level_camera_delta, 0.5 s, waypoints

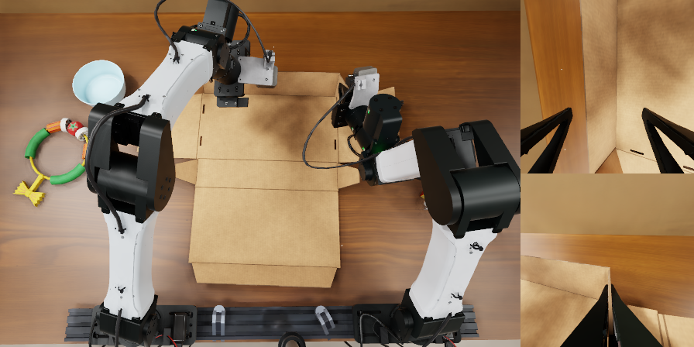R 190 730 439, -23 34 91, 97 8 22, 3. L -36 720 450, 31 90 30, -4 32 -95, 92. Camera 788, 0 95 30, 100 0 0

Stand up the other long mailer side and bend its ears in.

R500500500500500500497 L497525495494499500501
